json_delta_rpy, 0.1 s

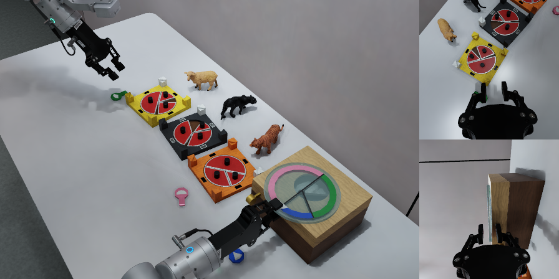R 551 -223 94, 100 2 0, 0 0 -100, 24. L 502 289 121, 41 -45 -80, -77 -63 -4, 29. Camera 203 -529 717, 41 58 -70, 82 -57 0

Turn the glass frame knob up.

{"right": {"position": {"x": 1.1, "y": -0.3, "z": 0.4}}, "left": {"grip": 0.42}}
